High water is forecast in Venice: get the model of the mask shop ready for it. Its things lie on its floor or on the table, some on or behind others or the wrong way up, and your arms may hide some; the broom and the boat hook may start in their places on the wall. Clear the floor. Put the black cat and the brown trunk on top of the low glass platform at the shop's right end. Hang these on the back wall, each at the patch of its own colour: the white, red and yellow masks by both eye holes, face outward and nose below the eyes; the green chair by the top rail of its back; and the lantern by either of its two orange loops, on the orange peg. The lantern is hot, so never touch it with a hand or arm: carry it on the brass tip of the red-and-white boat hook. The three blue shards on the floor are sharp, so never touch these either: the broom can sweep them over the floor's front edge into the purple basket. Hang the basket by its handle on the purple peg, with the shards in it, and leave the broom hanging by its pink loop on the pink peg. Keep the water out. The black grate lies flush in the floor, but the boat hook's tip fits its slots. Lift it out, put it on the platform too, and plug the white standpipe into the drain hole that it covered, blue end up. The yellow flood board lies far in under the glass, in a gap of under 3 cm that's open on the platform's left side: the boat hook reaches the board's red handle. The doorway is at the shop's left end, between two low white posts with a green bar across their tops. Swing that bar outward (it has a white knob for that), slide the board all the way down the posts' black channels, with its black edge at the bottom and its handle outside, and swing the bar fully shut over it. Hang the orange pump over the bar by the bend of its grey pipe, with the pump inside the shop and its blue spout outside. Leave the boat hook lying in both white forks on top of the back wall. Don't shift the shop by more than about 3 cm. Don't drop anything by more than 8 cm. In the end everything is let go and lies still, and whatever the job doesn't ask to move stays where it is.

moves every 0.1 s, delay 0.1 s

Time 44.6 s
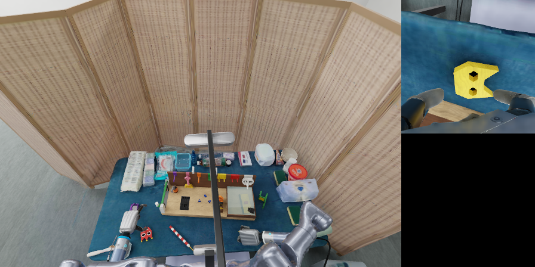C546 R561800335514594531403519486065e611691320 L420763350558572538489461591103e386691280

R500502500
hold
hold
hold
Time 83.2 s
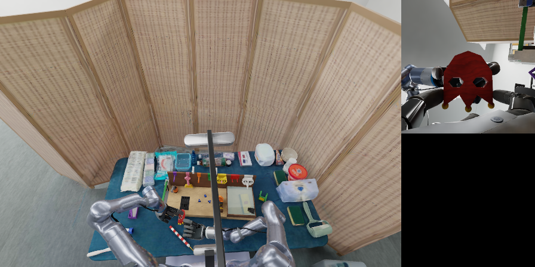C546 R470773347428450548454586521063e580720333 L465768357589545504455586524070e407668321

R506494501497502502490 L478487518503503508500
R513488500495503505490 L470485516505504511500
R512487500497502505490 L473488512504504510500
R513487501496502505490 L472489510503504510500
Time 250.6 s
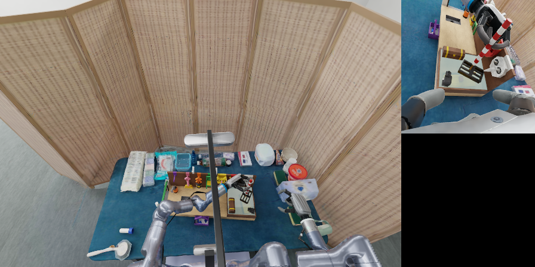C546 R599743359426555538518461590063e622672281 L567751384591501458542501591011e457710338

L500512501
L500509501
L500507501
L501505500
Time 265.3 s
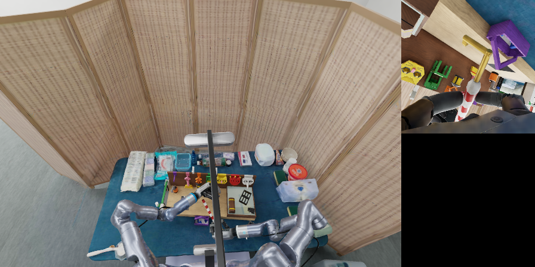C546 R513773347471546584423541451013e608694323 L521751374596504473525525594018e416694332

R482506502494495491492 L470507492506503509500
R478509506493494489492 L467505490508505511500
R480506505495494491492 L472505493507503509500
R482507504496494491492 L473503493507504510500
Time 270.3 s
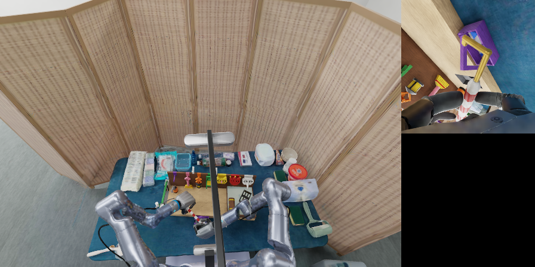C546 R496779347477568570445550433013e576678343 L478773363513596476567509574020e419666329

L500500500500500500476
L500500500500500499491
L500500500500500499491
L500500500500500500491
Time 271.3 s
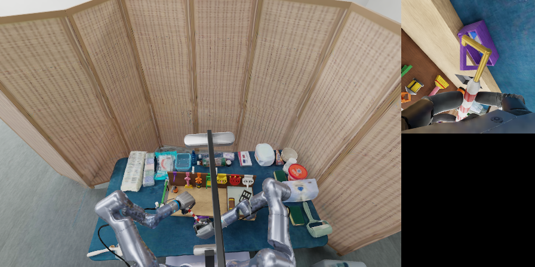C546 R496779347477568570445550433013e576678343 L478773363513596476567509574013e419666329

R500500501500500500511
hold
hold
hold
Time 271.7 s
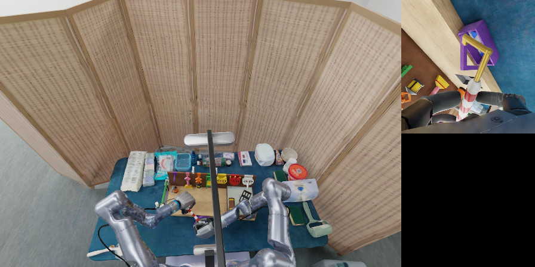C546 R496779348477568570445550433017e577678342 L478773363513596476567509574013e419666329

hold
R506497491
R512493483
R516492481499502501500
R517491483499504502500
R523488488498509505500 L503499503500497499491
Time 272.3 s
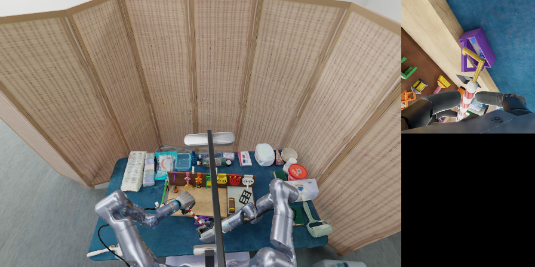C546 R501777342477567570444550434017e584678339 L478773363513596476567509574013e419666329

R529483494498513508500 L505498505500494497491
R520489499499510505500 L505498503500496498491
R519489502498508505500 L505501503500494498491
R526485505498510507500 L506502505500491496491
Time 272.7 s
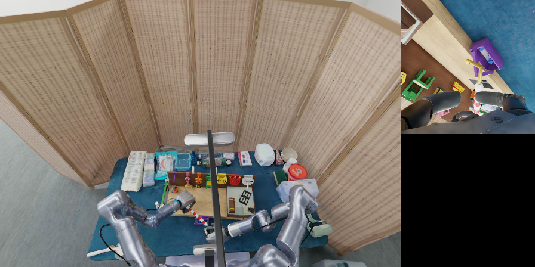C546 R509772340481567571433544440017e599680331 L479773364517596477563508578013e420667330

R530486506499511506500 L506502504500491495491
R528486506499511506500 L506505506500490495491
R530485507498511507500 L506509507500489495491
R530486508498511507500 L506509507501490496491
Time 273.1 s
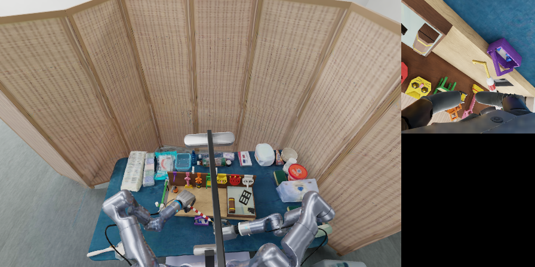C546 R520766343485567572421536450018e608676322 L481774367526595480552504586013e422672333

R530487510499511507506 L506512510501489495491
R531487510498512507506 L506516512501488494491
R530489509498511506500 L504517511500489495491
R530489509499511507508 L505520511500489495491
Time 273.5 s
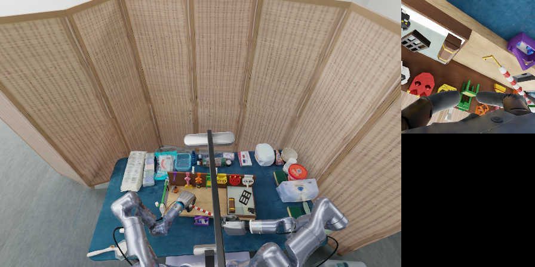C546 R534760347490569572410525464020e613672313 L483780371536592487536500593013e425685337

R532489510499513508508 L505525514501488494491
R528491509498511506506 L504523512501490495491
R529492509498511506511 L505522511501491496491
R532491510498513507510 L507522511501491495491
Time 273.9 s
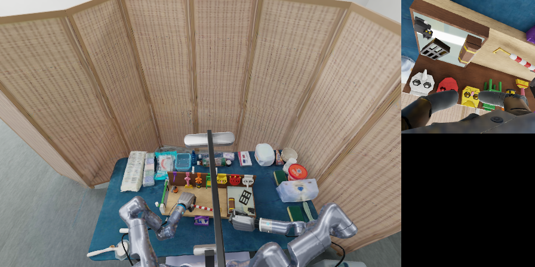C546 R545756351495570571403515478027e616671307 L485790376544590493521497598013e428698337

R527494508498512506506 L506519507500493496491
R527493508499512507511 L507513505500494497491
R532493508498514508511 L510509504500494497491
R525495507498511505507 L508506502500496498491
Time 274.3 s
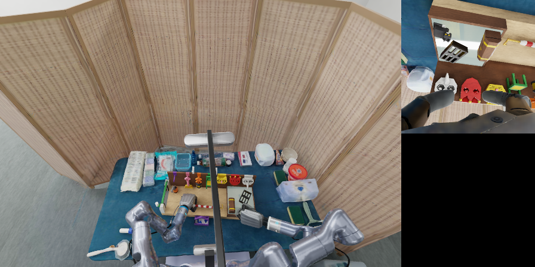C546 R557753355500572569400505496037e618671301 L488797378549587498511496599012e431707337

R524495506498511506511 L504502502
R531494507498514508510 L501499502
R523496506499510505506 L500499502
R523496505499511506511
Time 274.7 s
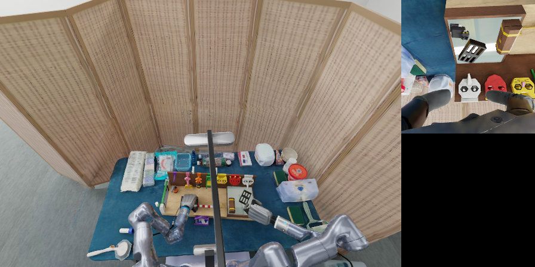C546 R568751358505575566401496512046e620672297 L489798378550586499509496600012e433710336

R530495506498515509510
R536497506497518509511e502503492
R534497505497518509509e502502493
R534499503497518509509
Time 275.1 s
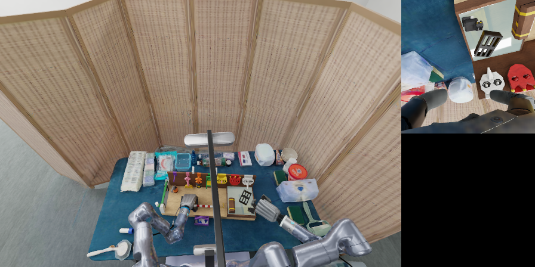C546 R578749361509577563406487530055e621673294 L489798379550586500509496600012e433710336

R534499502497517509507
R533499501497517509506
R533498501498518508500
R532499500497518509500
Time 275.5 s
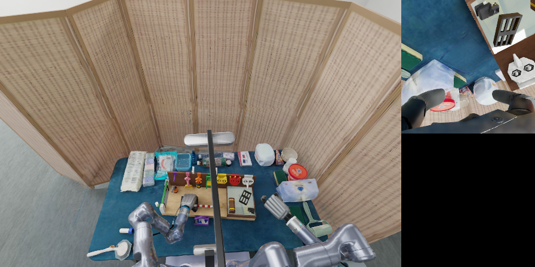C546 R593749362514583554420477556062e621673290 L489798379550586500509495600012e433710336

R533499499497518509500
R534500497498518508500
R531500496498516507500
R520500498498510505500
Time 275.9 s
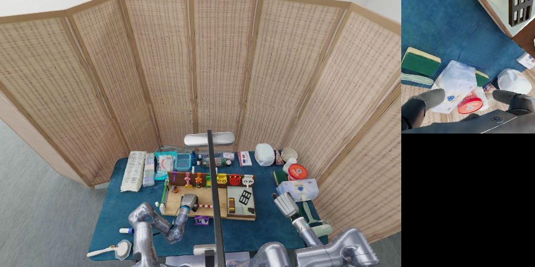C546 R605749362516586548438472573062e622673287 L489798379550586500508495600012e433710336

R516500498499508504500
R516501497499508503500
R516501497499507503500
R512500498499506503500
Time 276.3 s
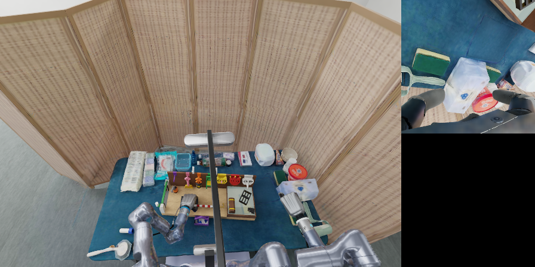C546 R613749361517589543451470582062e622672285 L489798379550586500508495600012e433710336

R509500499499504501500
R507500499499503501500
R507500498500503501500
R507500498500503502500
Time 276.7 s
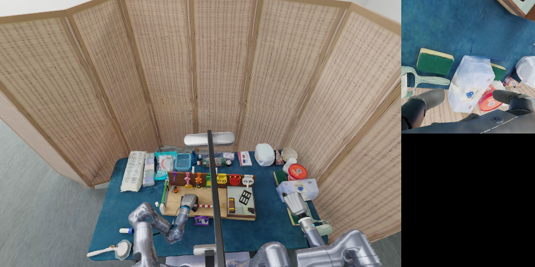C546 R617749361517589541456470584062e621671285 L489798379550586500508495600012e433710336

R507500498500503502500
R509500499499503501500
R507500499
R504500499
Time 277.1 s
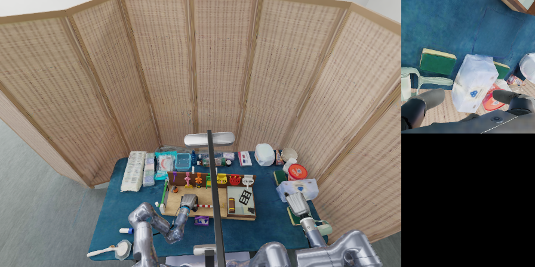C546 R619749361516590540460469586062e621671285 L489798379550586500508495600012e433710336

hold
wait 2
L504501499499500499491
L509502498497500498491
L513502497497500498491
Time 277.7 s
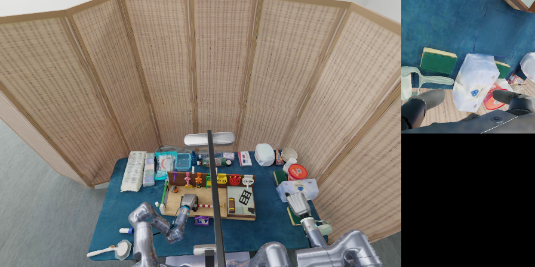C546 R620749360517590540460469586062e621671285 L490798379551586499508496600012e434710336

L514502497
L517501497
L520501497
L525500497
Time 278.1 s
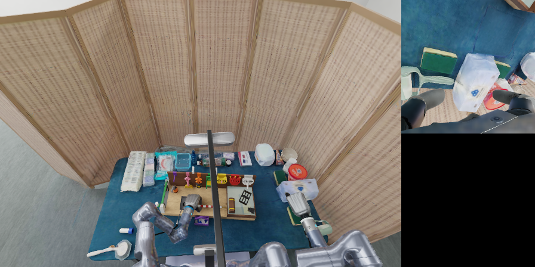C546 R620749360517590540460469586062e621671284 L495799378552585497508498600012e437711337

L527500496
L528500496
L528500496
L528500496
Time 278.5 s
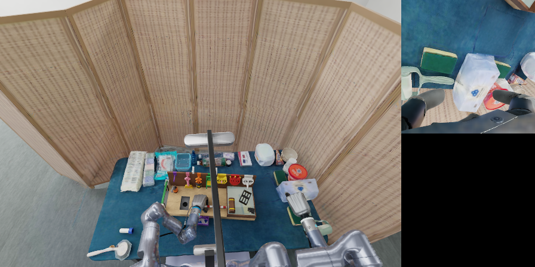C546 R620749360517590540460469586062e621671284 L507799377552585497508498600012e446713337

L528500496
L527500496
L527500496
L527500496
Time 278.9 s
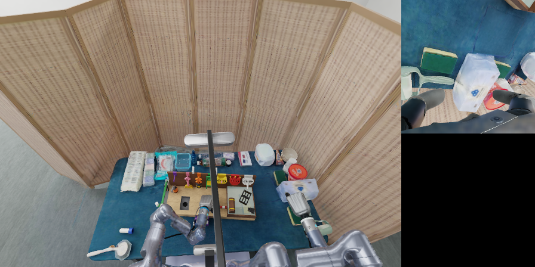C546 R620749360517590540460469586062e621671284 L518799376552585497508498600012e455715336

L527500496
L526500496
L524500496
L514501502
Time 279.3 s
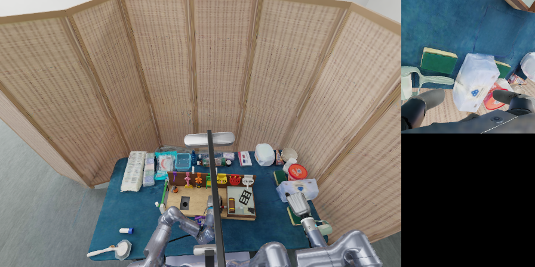C546 R620749360517590540460469586062e621671284 L529798376552585497508498600012e463717334

L505501507
L500500511e506493502
L501500511e507492502
L501500512
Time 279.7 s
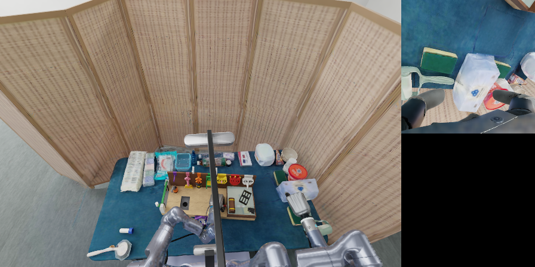C546 R620749360517590540460469586062e621671284 L531799378553585497508499600012e467716334

L501500511
L494500507
L487500504
L478501502
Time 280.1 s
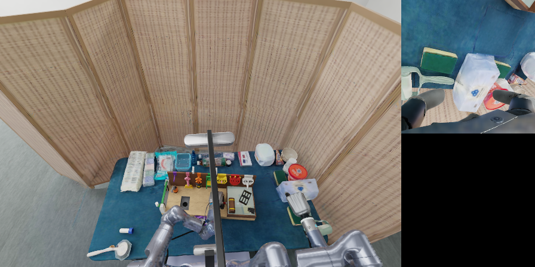C546 R620749360517590540460469586062e621671284 L530798382553585497508498600012e466714335

L473501502
L470501503e481492508
L471501503e482492507
L470500503
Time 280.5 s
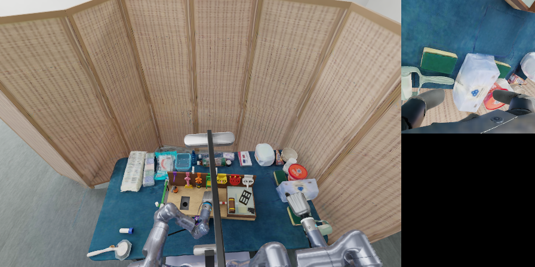C546 R620749360517590540460469586062e621671284 L520798383553585497508498600012e458712337

L470501502
L470501502
L470501502
L470501502
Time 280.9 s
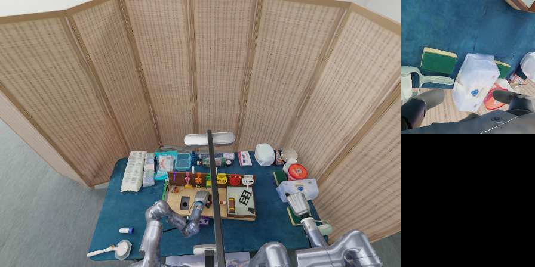C546 R620749360517590540460469586062e621671284 L508798384553585498508498600012e449710339

L471501502
L471502502
L470502502
L470502501
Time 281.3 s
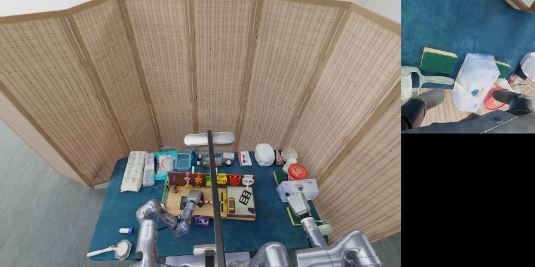C546 R620749360517590540460469586062e621671284 L497798385553585498508498600012e440707339

L471501501
L482501500
L484501500
L485501499
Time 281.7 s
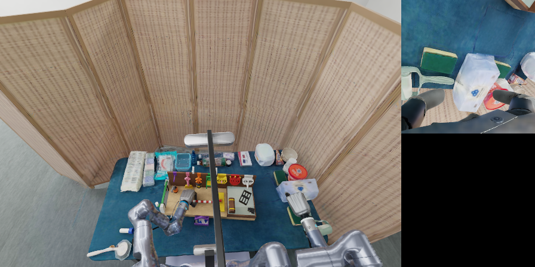C546 R620749360517590540460469586063e621671284 L487798386553585498508498600012e433705338

L482502500
L488501499
L491501499
L492501499
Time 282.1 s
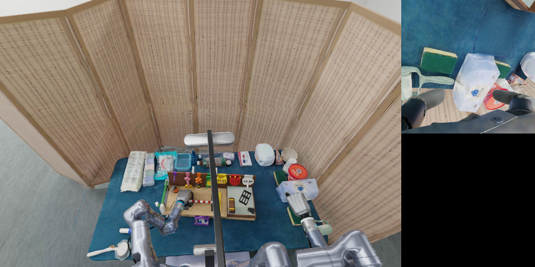C546 R620749360517590540460469586063e621671284 L482798386553585498508498600012e429704337

L491501499
L492501499
L492501499
L493501499
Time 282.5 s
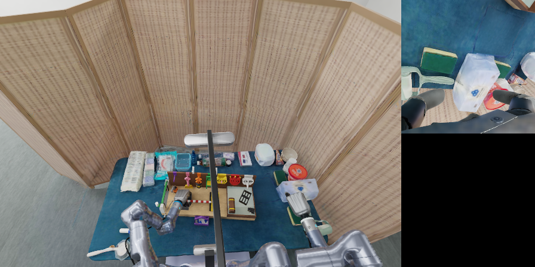C546 R620749360517590540460469586063e621671284 L479798386553585498508498600012e427703336

L494501499
L497501498
L498502498
L499501498
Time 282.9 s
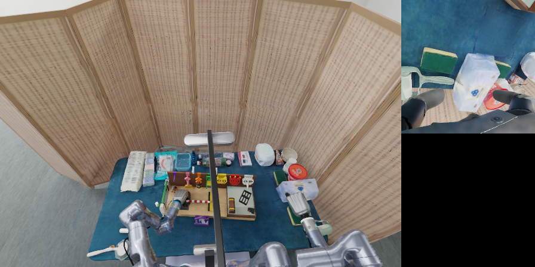C546 R620749360517590540460469586063e621671284 L477798387553585498508498600012e426703336

L500501498
L500501498
L500501498
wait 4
L504500499
L508499499
L507489499
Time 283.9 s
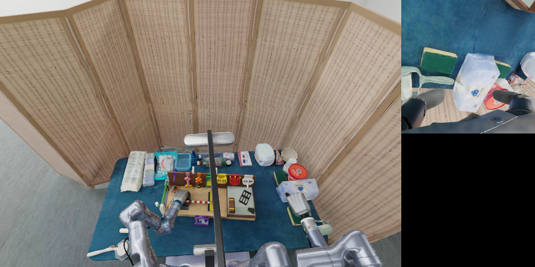C546 R620749360517590540460469586063e621671284 L477798386552585497508498600012e426702336

L503480500
L500472502
L500469501
L497460498502501499491
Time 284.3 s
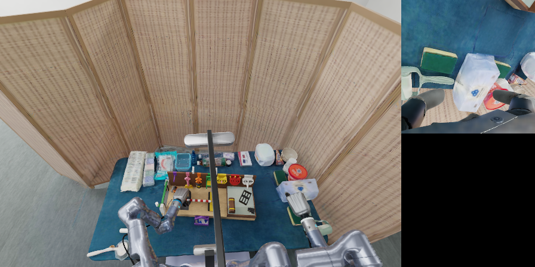C546 R620749360517590540460469586063e621671284 L478791385552585497508499600012e425696337

L493454496503501499491
L492449499503502499491
L493447503503502499491
L500449514504501500491
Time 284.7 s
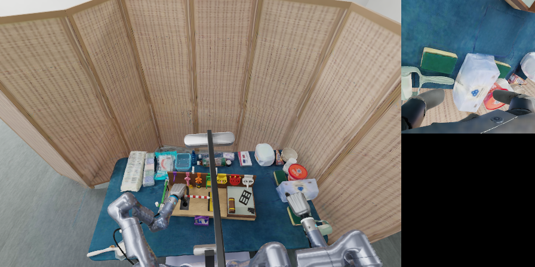C546 R620749360517590540460469586063e621671284 L475772384553585499510495599012e421680335

L508452522503501499491
L517456529503501499491
L520461535503499500491
L522469533503499499491
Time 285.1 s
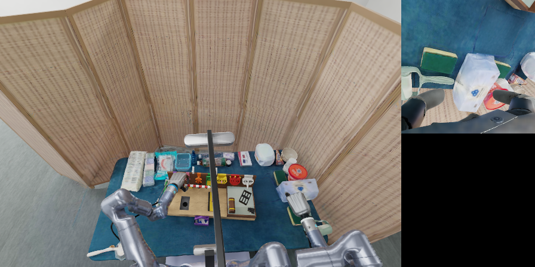C546 R620749360517590540460469586063e621671284 L478754394552585501511492599012e423665331

L521475530503499499491
L517481525
L512488515
L510493513501500499491
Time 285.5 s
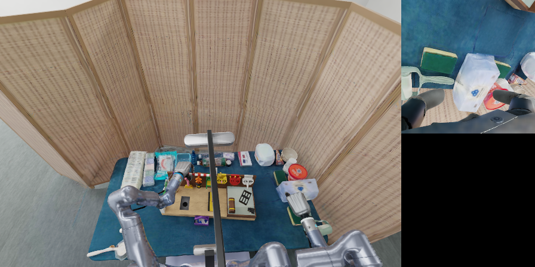C546 R620749360517590540460469586063e621671284 L485745405553585505510489599012e430660332

L511495514
L511493515501499499491
L509494512
L508496509
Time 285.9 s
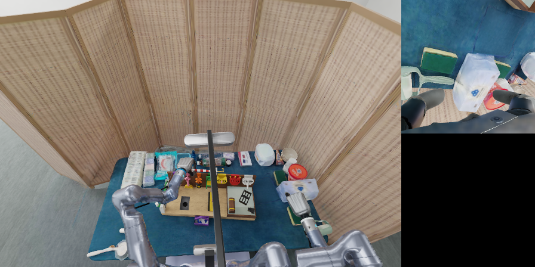C546 R620749360517590540460469586063e621671284 L489743410553584506509488599012e433660333

L506499508501499500491
L504502507
L504503506
L504503506
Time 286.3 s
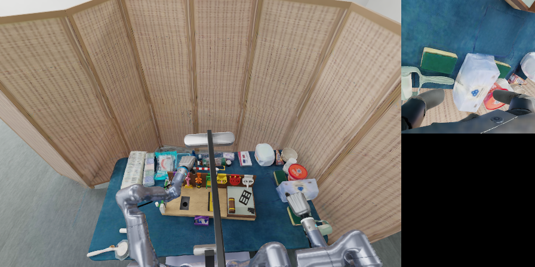C546 R620749360517590540460469586063e621671284 L491743413553584507508487599012e436661334

L504503505
L503502504
L502500503
L501499502
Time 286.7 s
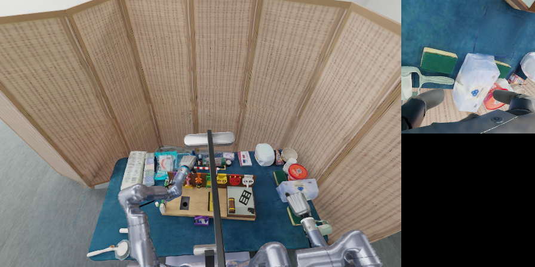C546 R620749360517590540460469586063e621671284 L492745414553584507508487599012e437663335

hold
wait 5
L500502498498501500491
L501504497495501499491
L500506499497500499491
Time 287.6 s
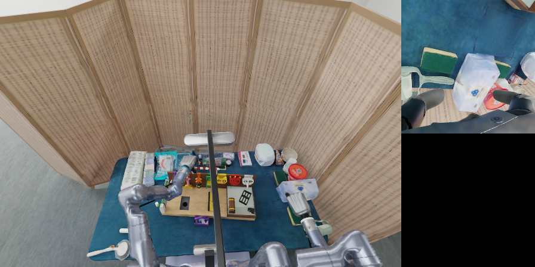C546 R620749360517590540460469586063e621671284 L492745414554584504509489599012e437663335

L499507501
L499509500
L500504500
L501503501
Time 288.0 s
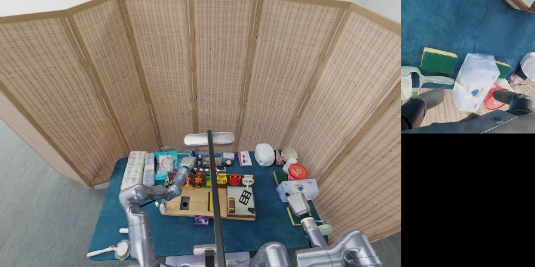C546 R620749360517590540460469586063e621671284 L492748414554584503509491599012e437664336

L501505501
L500506500
L500506500
L501503500
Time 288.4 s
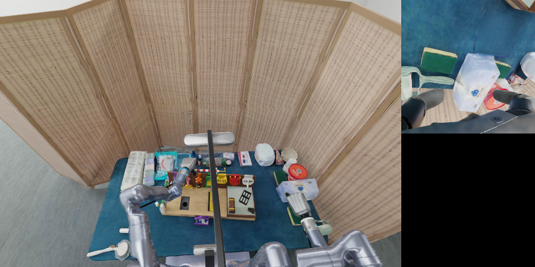C546 R620749360517590540460469586063e621671284 L492750414554584503508491599012e437666336

L501502500
hold
hold
hold
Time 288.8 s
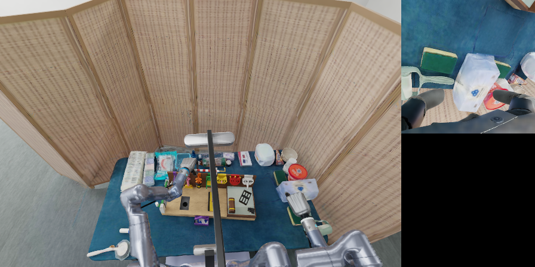C546 R620749360517590540460469586063e621671284 L492751414554584504508490599012e437667337

hold
L500500499499500500515
L500500499499500500515
L501500499500501500511
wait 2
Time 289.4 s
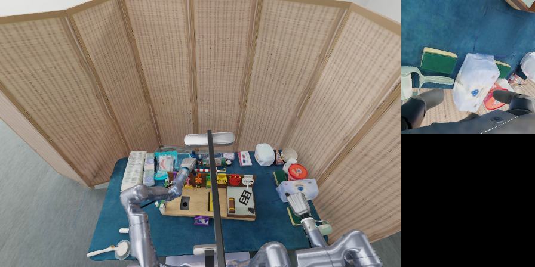C546 R620749360517590540460469586063e621671284 L492751414554584503509491599017e437666337

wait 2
L500489499
L499478498
L494475496500496499500
L488478493500492499500
